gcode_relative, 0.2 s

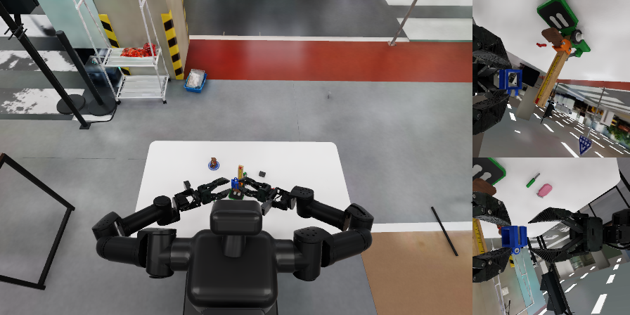R 423 -19 186, 45 87 -21, 44 -1 90, 36. L 410 28 191, 46 -86 -20, 44 3 90, 50. Camera -189 -4 1384, 54 0 -84, 1 -100 1

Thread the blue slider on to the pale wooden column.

T1 G91 G1 X0.2 Y-0.3 Z-0.2 A0.0 B0.0 C0.0 S0.0
T2 G91 G1 X3.0 Y-5.7 Z-1.2 A0.0 B0.0 C0.0 S49.6
